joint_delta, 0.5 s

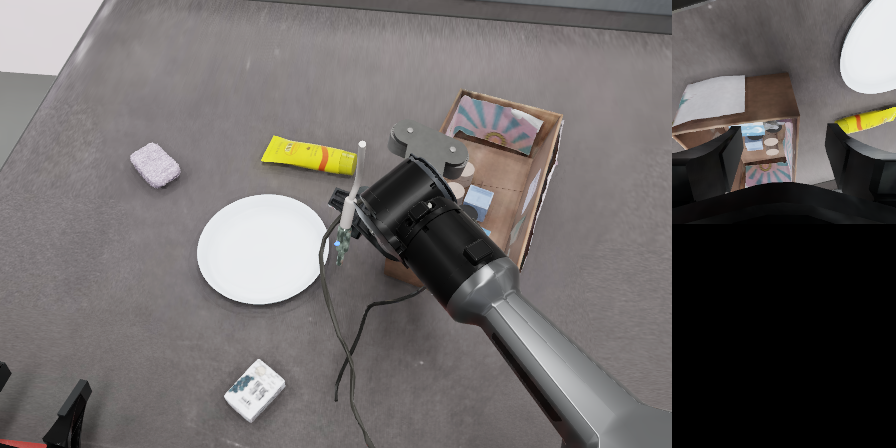R joints 38 103 -99 -20 69 65, 391 -89 161, 48 -5 -88, 35 93 13, 74. L joints -5 1 2 -10 7 14, 198 282 125, 99 -10 -8, 10 99 6, 86. Camera 11 -50 704, 59 6 -81, 10 -99 0

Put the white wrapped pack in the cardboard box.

R613521537465489617501
